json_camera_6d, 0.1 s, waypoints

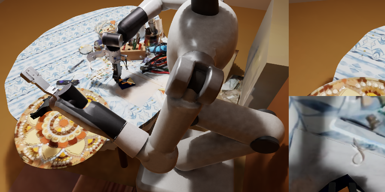R -138 -88 1231, 1 65 76, 23 -74 63, 17. L -418 47 925, -74 15 66, 39 -71 59, 69. Camera 924, 0 -64 -77
{"right": {"position": [-0.138, -0.088, 1.231], "rotation": [-0.972, -0.170, 0.161, 0.234, -0.742, 0.628], "gripper": 0.017}, "left": {"position": [-0.418, 0.047, 0.925], "rotation": [-0.554, -0.693, -0.462, 0.389, -0.706, 0.593], "gripper": 0.069}}

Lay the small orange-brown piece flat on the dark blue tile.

{"right": {"position": [-0.140, -0.084, 1.239], "rotation": [-0.970, -0.182, 0.164, 0.245, -0.742, 0.625], "gripper": 0.003}, "left": {"position": [-0.418, 0.047, 0.925], "rotation": [-0.554, -0.693, -0.462, 0.389, -0.706, 0.593], "gripper": 0.069}}
